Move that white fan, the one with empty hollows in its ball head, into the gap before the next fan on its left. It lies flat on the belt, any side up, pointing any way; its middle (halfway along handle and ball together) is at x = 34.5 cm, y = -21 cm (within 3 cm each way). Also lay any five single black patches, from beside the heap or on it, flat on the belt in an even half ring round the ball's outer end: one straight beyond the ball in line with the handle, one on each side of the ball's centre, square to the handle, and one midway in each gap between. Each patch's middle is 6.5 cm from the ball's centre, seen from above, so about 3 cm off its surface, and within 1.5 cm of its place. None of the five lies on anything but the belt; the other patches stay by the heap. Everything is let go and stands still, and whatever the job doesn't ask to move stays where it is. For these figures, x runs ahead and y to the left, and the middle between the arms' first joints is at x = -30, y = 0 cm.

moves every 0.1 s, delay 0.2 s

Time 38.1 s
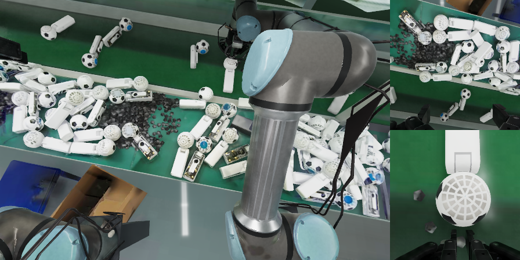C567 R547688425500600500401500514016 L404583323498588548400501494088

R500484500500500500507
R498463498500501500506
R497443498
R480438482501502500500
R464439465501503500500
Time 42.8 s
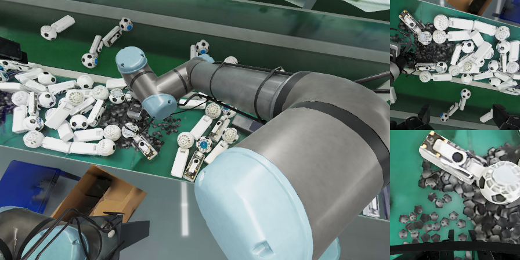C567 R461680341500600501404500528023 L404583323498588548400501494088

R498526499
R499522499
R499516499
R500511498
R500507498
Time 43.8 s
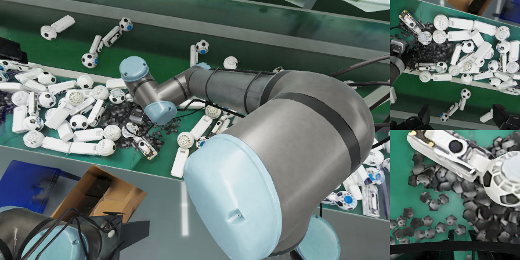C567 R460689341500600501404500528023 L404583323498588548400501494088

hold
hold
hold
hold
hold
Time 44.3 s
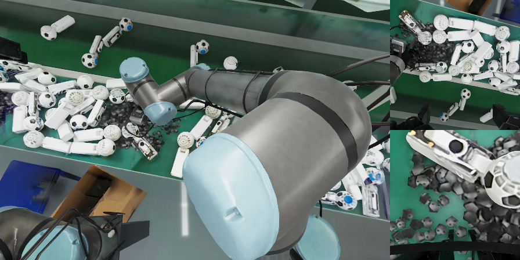C567 R460689340501600501404500528023 L404583323498588548400501494088

R500499500500500501477
R500499500500500501477
R500499500500500501477
hold
R502496499500500500484
R502496499500500500484
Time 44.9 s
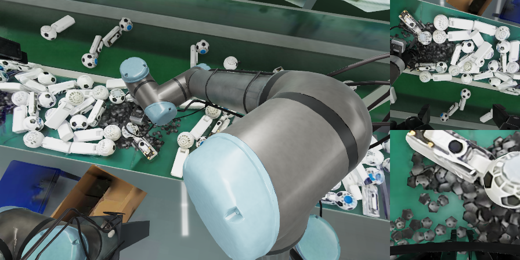C567 R460689340500600500404500528016 L404583323498588548400501494088

R502497499500500500484
R501498499
hold
hold
R501487500
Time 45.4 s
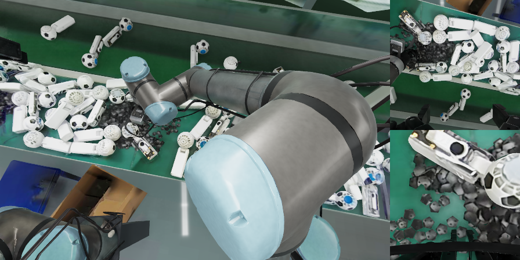C567 R461688340500600501404500528016 L404583323498588548400501494088

R501475500
R504452504500496500490
R506432509500491500490
R523436528500486500490
R538445546500482500490
R553463563500481500490
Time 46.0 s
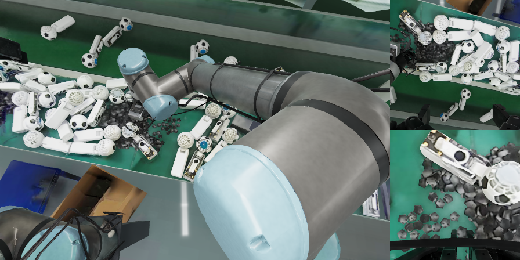C567 R462676341500600500403500524016 L404583323498588548400501494088

R563478574500480500490
R569489581500480500490
R572496584500480500490
R574501585500480500490
R575502586500480500490
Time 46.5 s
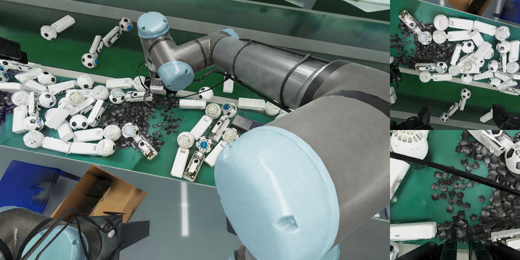C567 R479667361500600500400500504016 L404583323498588548400501494088

R575503586500481500490
R575503587500481500490
R575503587500481500490
R575503587500481500490
R575503586500480500490
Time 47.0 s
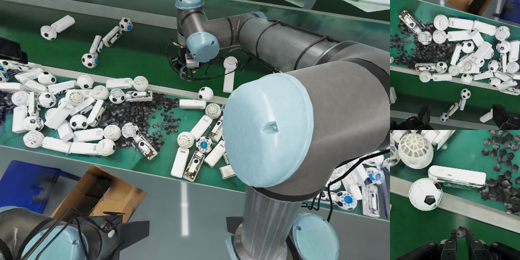C567 R499668385500600500401500485016 L404583323498588548400501494088

R575503586500480500490
R574508585500480500490
R573513583500480500490
R559530567500484500490
R545546551500489500490
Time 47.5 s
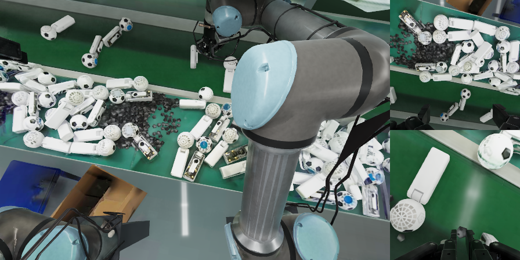C567 R521668410500600500406500465016 L404583323498588548400501494088

R528552532500494500490
R516552519500497500490
R508545510
R504538505
R502527502
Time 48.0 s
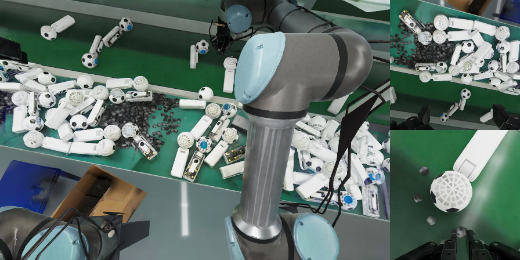C567 R534681425499600500411500455016 L404583323498588548400501494088

R501519500
R500511500
R500507500
R500505500
R500504500
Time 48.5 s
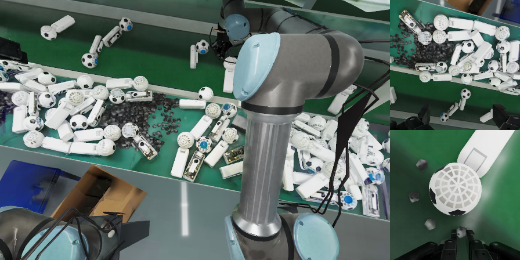C567 R535687426499600500411500455016 L404583323498588548400501494088

R500503500
hold
hold
hold
hold
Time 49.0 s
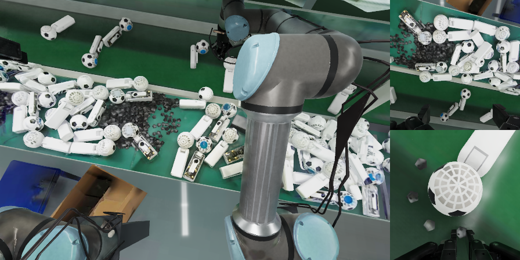C567 R535688426500600500411500455016 L404583323498588548400501494088

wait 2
R500499500500500500514
R500499500500500500509
R500491500500500500509
R500483500500500500509
R498462499500499500508
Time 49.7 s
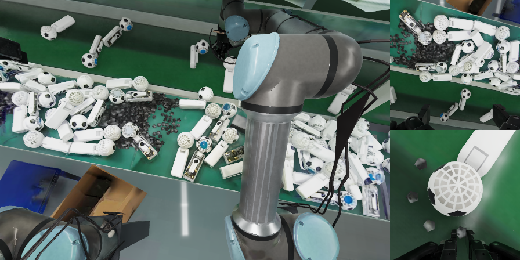C567 R535688425500600500411500455017 L404583323498588548400501494088

R496442497
R481439479
R465441462500498500500
R449457443
R438472430500498500500
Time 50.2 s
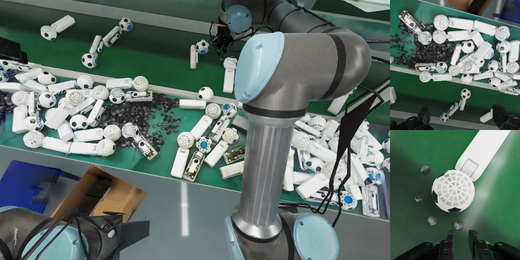C567 R533677424500600500411499454025 L404583323498588548400501494088

R432483422
R429490418500498500500
R427494416500497500500
R426496415
R426497415
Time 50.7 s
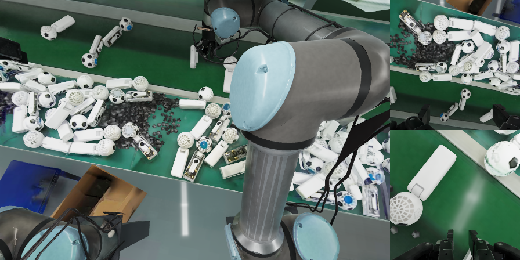C567 R513668401500600499412499452025 L404583323498588548400501494088

R426497414501498500500
R426497414501498500500
R426497414501498500500
R426497414500497499500
R426497415
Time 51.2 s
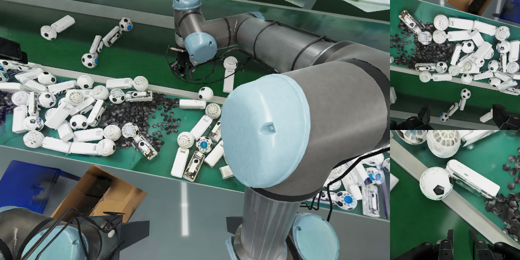C567 R491668376500600500413500450025 L404583323498588548400501494088

R429502418
R432507421500498500500
R446522437
R459534451
R474537469
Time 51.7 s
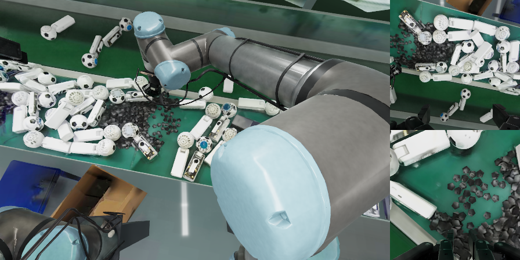C567 R469669352500600499415500448025 L404583323498588548400501494088

R485538481
R492528490
R496518494
R498511497
R499506498
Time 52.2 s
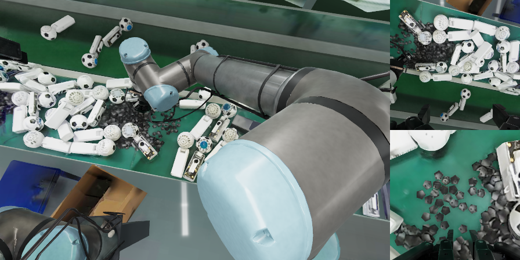C567 R463678345500600500415500448025 L404583323498588548400501494088

R499503499
R500502499
hold
hold
hold
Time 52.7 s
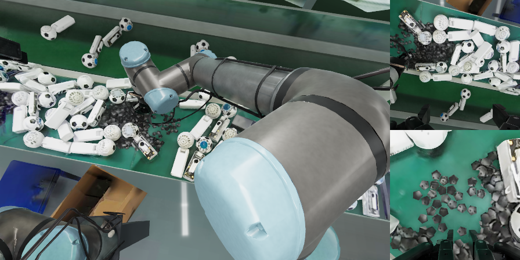C567 R463680344500600500415500448025 L404583323498588548400501494088

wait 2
R499508499
R498517498
R498523498
R498527498
R499523499
R499519499
R499513500
R500509500
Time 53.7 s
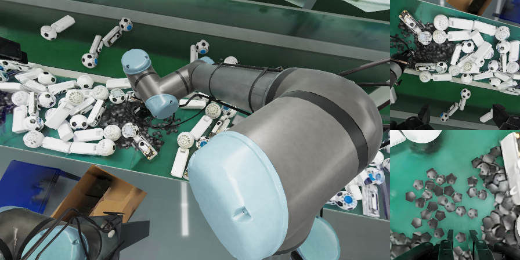C567 R462686344500600500415500448025 L404583323498588548400501494088

R500506500
R500503500
hold
hold
hold
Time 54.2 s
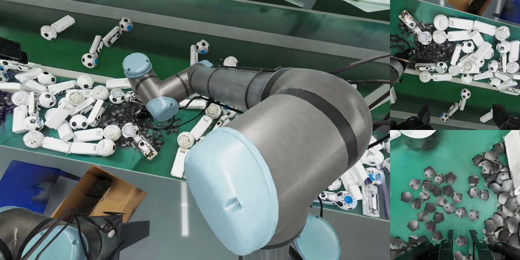C567 R462689343500600500415500448025 L404583323498588548400501494088

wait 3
R500500500500499500475
R500500500500499500475
R500500500500499500475
hold
R500500500500500500484
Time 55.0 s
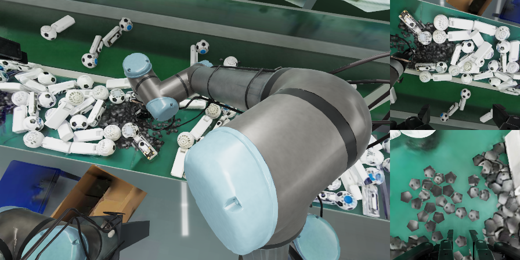C567 R462689343500600500415500447020 L404583323498588548400501494088

R500500500500500500484
R500488500500500500484
R500476500
R503452503500497500490
R505431507501494500490
R522433524501489500490
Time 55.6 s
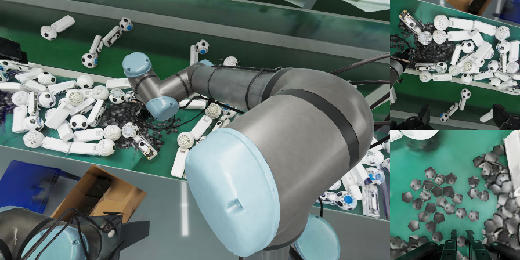C567 R462686343500600499415500447016 L404583323498588548400501494088

R539441542501486500490
R556459558500485500490
R567475569500484500490
R573486576500485500490
R577493579500485500490
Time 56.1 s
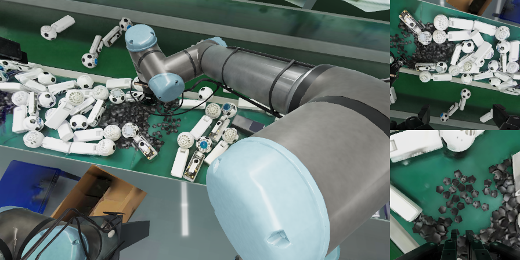C567 R472670354500600500423500436016 L404583323498588548400501494088

R578498580500485500490
R579500581500485500490
R580501581500485500490
R580501581500485500490
R580501581500485500490
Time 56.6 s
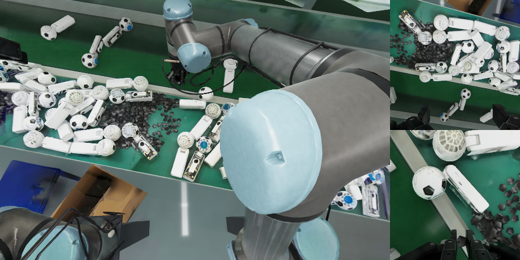C567 R494668377500600500434500425016 L404583323498588548400501494088

R580501581500485500490
R578507580500484500490
R577512578500484500490
R562529562500488500490
R547544547500492500490
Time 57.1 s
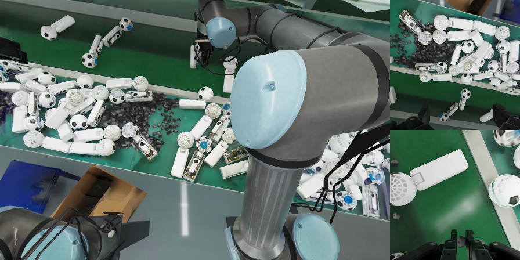C567 R515669399500600500446500416016 L404583323498588548400501494088

R530549529500495500490
R517549517
R509541509
R505535504
R503524502
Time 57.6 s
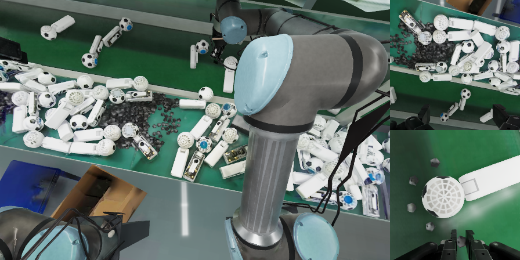C567 R529680412500600500453500411016 L404583323498588548400501494088

R502516501
R501509500
R501504500
R501502500
hold
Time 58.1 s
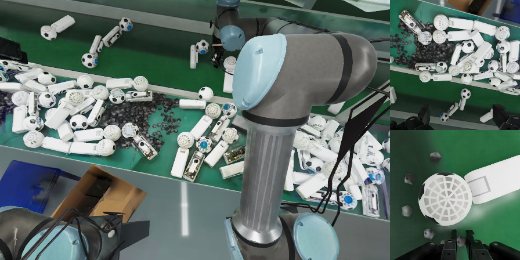C567 R529687413500600500454500411016 L404583323498588548400501494088

hold
hold
R501500500500501500514
R501500500500500500509
R500492500500500500509
R500485500500500500509
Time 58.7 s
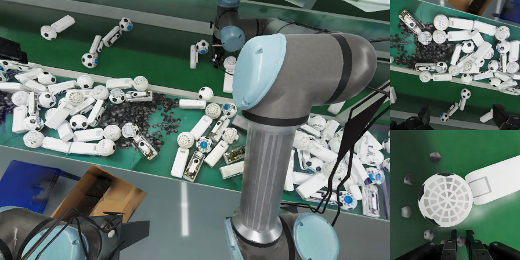C567 R530688413500600500454500411016 L404583323498588548400501494088

R499466500503497500507
R499448501506494500500
R499439503510490500540
R498436504513486500540
R498445504513486500540
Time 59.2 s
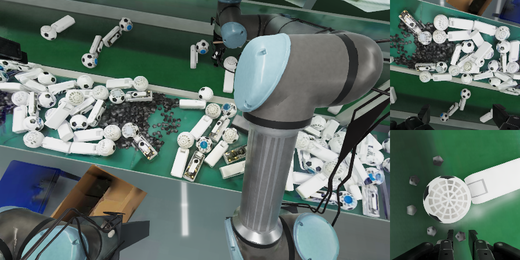C567 R530680413500600502456502410024 L404583323498588548400501494088

R498453505513487499540
R498468504509490499540
R498479502506494500539
R498487501503496500524
R498492501502498500523
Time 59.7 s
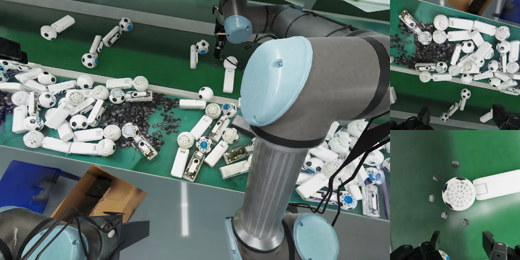C567 R530666415499599514467513406064 L404583323498588548400501494088

R499495500501499500517
R499496500501499500505
R499497500
hold
hold
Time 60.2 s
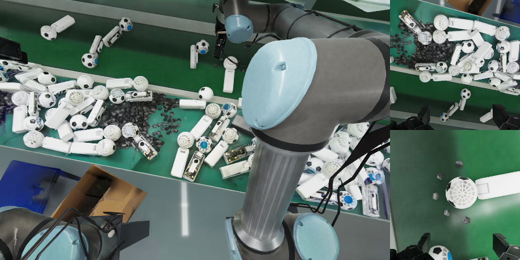C567 R529665415499599515469514406087 L404583323498588548400501494088

hold
hold
hold
hold
hold
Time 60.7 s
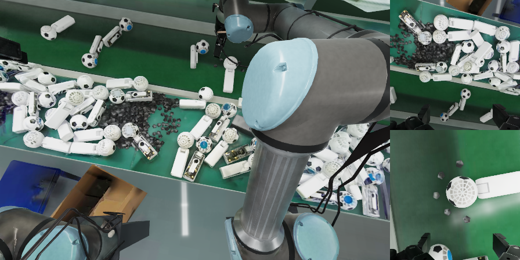C567 R529664415499599516470515406087 L404583323498588548400501494088

hold
hold
hold
hold
hold
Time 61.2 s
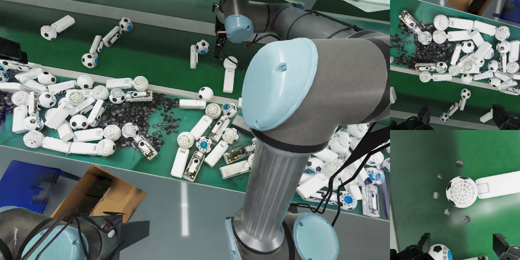C567 R529664415499599516469515406087 L404583323498588548400501494088

hold
hold
hold
hold
hold
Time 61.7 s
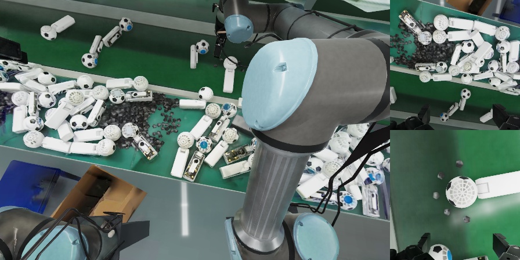C567 R529664415499599516469515406087 L404583323498588548400501494088

done
